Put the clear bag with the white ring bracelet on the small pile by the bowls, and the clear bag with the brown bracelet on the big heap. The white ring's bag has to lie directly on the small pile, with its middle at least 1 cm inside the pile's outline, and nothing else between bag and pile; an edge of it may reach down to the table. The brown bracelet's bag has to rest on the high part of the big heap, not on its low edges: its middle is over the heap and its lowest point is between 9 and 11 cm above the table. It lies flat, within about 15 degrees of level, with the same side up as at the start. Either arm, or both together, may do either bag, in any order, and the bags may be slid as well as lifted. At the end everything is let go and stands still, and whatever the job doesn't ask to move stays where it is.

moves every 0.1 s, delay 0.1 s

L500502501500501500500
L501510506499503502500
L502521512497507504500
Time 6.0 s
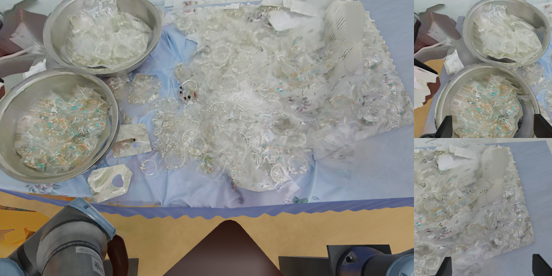C567 R617587328500588548600499502087 L395588325501588548600499500088

L505536521495512507500
L510552529493518510500
L518567536492523513500
L528581541491527516500
L541594543491531519500
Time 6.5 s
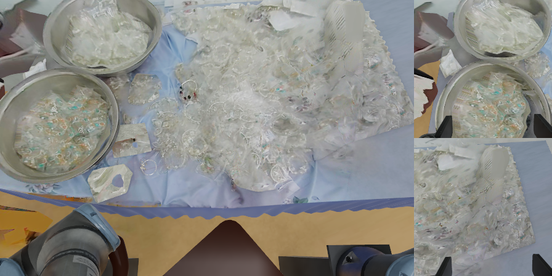C567 R617587328500588548600499502087 L398602333500591542598508483088

L555604540492534521500
L569612534492537524500
L558587523495529519500
L567589514496530520500
L574591503497531521500
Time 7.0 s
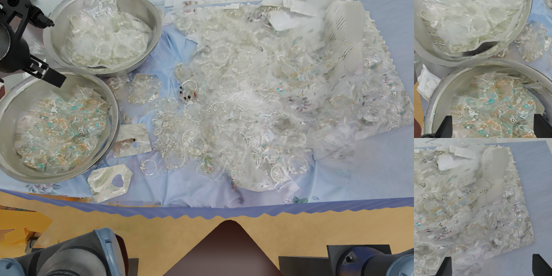C567 R617587328500588548600499502087 L414631344493593535583525450088

L585597492498534523500
L568577489499527519500
L571576478500529519500
L571573467501529520500
L573573456502531521500
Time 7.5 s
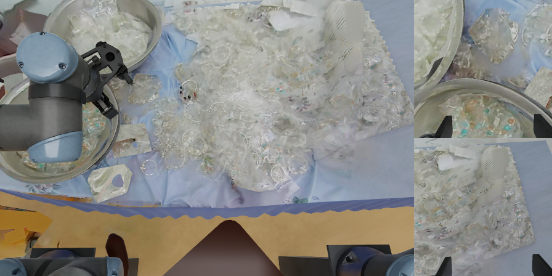C567 R617587328500588548600499502087 L436657341485592537557539428088

L570570447503532522500
L563562442504531521500
L552552441505528519500
L541541445505524516500
L530530453505520513500
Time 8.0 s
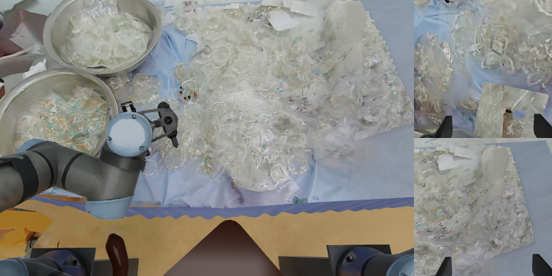C567 R617587328500588548600499502087 L456676326479586546522550416088

L520520465504514509500
L512512477502509506500
L506507486501505503500
L503504493500503502500
L501502496
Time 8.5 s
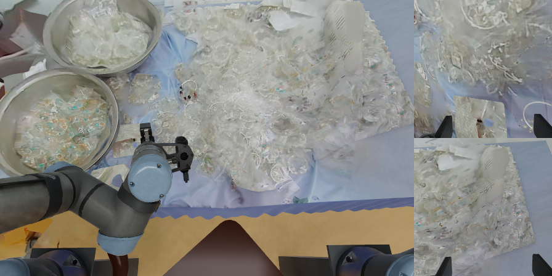C567 R617587328500588548600499502087 L461681317478583551509554416088

L501501498
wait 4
R498500501
R493500505499501502500
R485501512498503504500
R474502520497504507500
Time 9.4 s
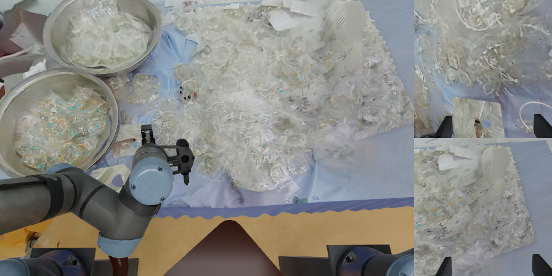C567 R616587328500588548600499502087 L461681317478583551508554416088

R461503529495506510500
R449505537494508513500
R436508543492511516500
R423512549490513518500
R411516553487515519500
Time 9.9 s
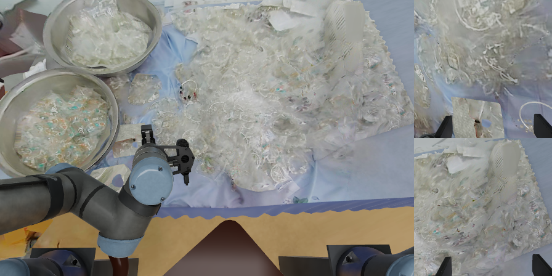C567 R602589338492590543599512493087 L461681317478583551507554416088

R400522555485517520500
R389528555482518520500
R378534554480520520500
R404528540484516515500
R397534537482517514500
